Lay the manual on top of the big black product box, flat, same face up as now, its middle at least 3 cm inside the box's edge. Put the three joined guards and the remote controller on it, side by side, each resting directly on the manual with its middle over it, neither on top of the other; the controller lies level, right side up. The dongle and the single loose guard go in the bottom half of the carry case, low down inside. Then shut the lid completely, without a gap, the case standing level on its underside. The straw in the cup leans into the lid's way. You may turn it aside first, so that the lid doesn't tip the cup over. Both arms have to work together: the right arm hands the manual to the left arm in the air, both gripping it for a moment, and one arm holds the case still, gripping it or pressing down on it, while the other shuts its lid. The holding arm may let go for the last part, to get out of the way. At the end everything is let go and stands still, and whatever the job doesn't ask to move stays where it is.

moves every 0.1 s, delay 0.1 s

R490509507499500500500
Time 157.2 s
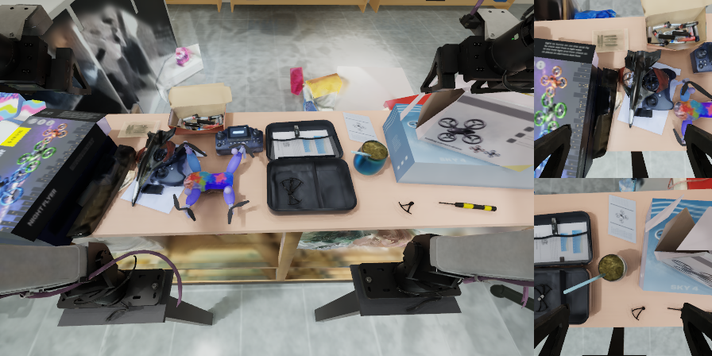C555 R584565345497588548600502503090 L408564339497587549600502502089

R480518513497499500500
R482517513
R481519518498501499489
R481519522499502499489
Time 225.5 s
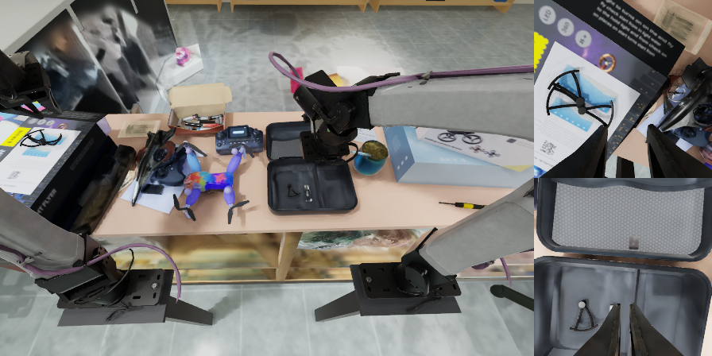C555 R531616345496593537599498515007 L380587350490597522589500545030

R534483511493499500496 L535500508499522499506
R537490508494498499500 L538499509500525500506
R528495503495498499500 L530499507500520500500
R528496501497498500500 L532499507500521499500
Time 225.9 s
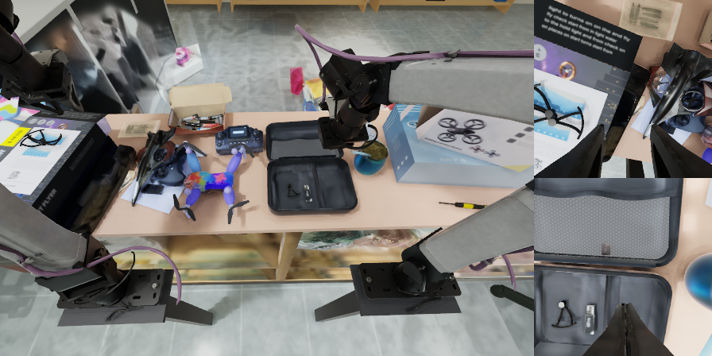C555 R541612350497595531599499514000 L390588353494597523597500525035

R528496500499497501500 L535499509500523499500
R524496491499494501500 L540500511500527499506
R520495482500492501500 L546501513500529499506
R512494478501485501500 L545503514500530499506
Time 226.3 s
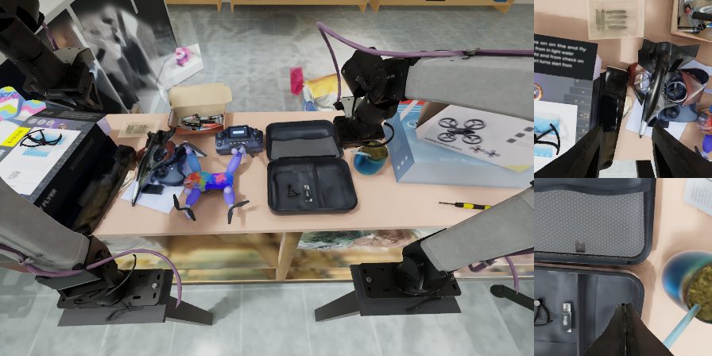C555 R550613351498596528599498514000 L399588356500597524600500504038

R508494477500479501500 L543504515500530499500
R510496479500475501500 L542508516499530499505
R512498479499473500500 L542510517499530499500
R513499478499472500500 L542512516499530499500
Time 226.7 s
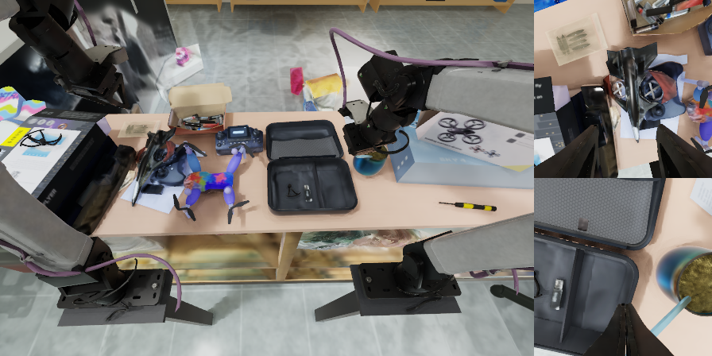C555 R554611345491596528594499533000 L414589361508597524596499471046

R512498478498471501500 L542513516500530499500
R513498478498470501500 L541514517500530499505
R513499478498470501500 L541515518501530498505
R513500478498469501500 L542516519501530498506
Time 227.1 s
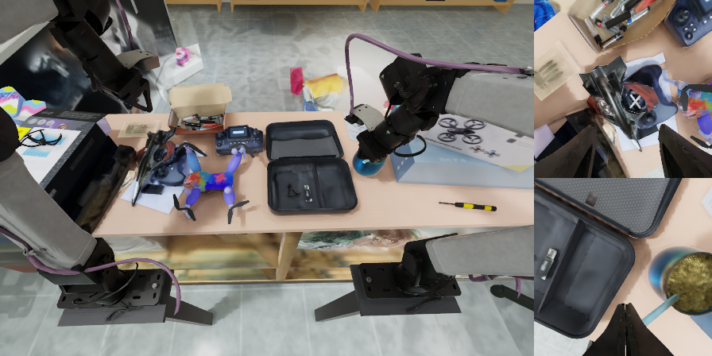C555 R559611342485596525583499556000 L426593364514597519584499445050

R512500477498469501500 L542518518501531498500
R507499481498477502500 L543519518502531498505
R501499484498485502500 L543520517502531498500
R498498487498491502500 L543520516501531498500
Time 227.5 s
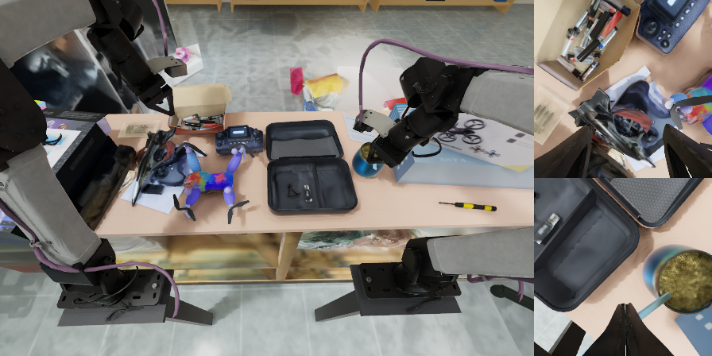C555 R563611339479596521567498574000 L438598369519597515565499424056

R498498489498496502500 L543520517501531498500
R498498489497498502500 L543520516501531498506
R498498490497499503500 L542521513500531498506
R499499491498500502500 L542522511499530498506
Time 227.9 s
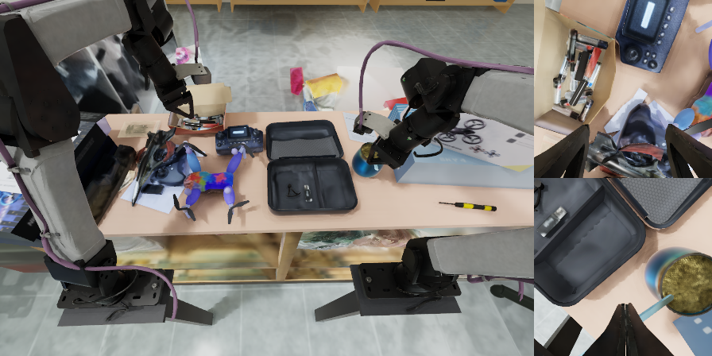C555 R563611338478596520563498578000 L448603374523597511543500410060

R499500494 L539522508498528498500
R500500497 L531520502497522498500
L525518499496514499500
L522517498496508499500
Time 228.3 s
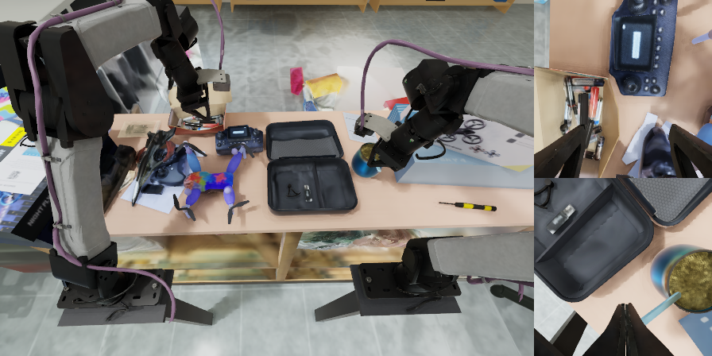C555 R563611336477596518562500578000 L459608379526596507518502402065

L521515500496505499500
L520516500496503499500
L518515500496502499500
L515515499496502499500
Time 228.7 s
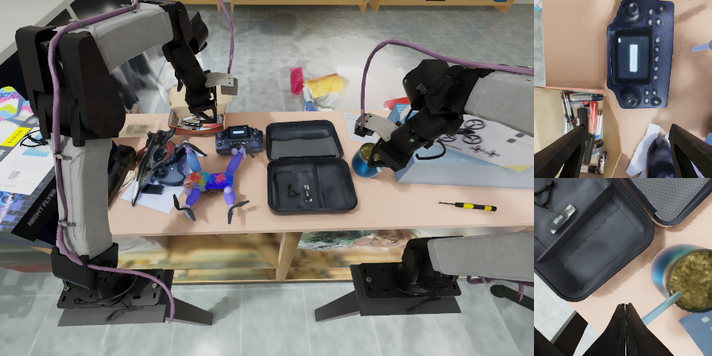C555 R563611335476596518562501578000 L464611380526597505512502401065

L515513501497501499500
L515513501497501498500
L515513501497500498500
L514513501497500499500
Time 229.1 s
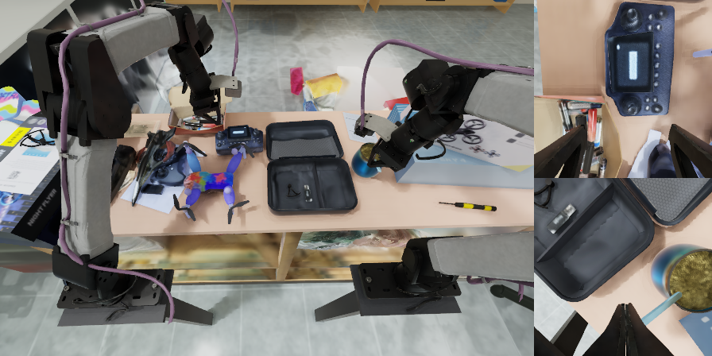C555 R563611335476596518562501578000 L466613380526597504511501401065

L512511501497500499500
L511510500
L509509499497500499500
L508509498497500499500
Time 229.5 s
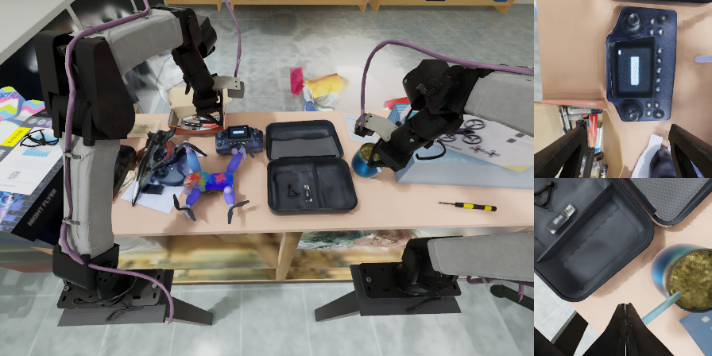C555 R563611335476596518562501578000 L467614381526597504511501401065

L508509499497500499500
L508509499497501499500
L507508498
L504505497
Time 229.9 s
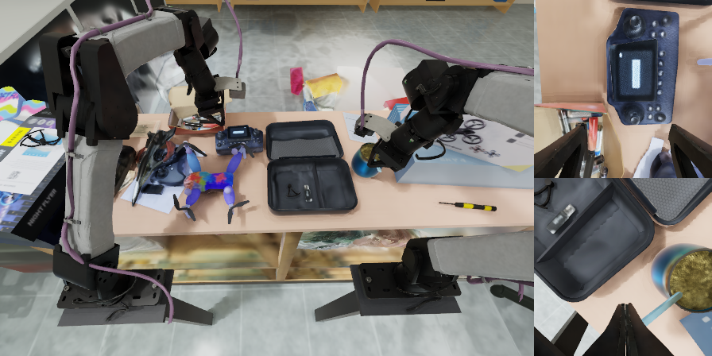C555 R563611335476596518562501578000 L468615381526597503511500401065

L502501497
L500499498
L500499498
hold
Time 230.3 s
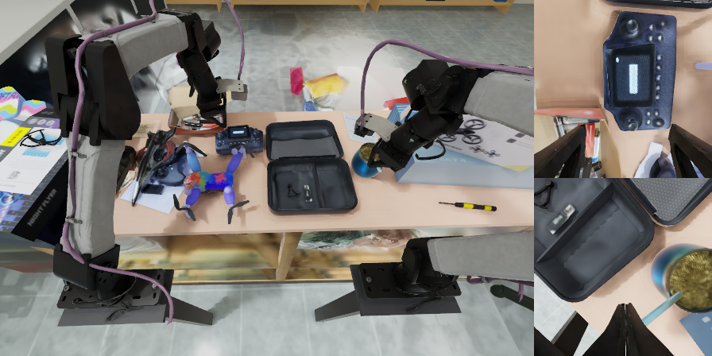C555 R563611335476596518562501578000 L469616381527596502511499401065

hold
hold
hold
hold
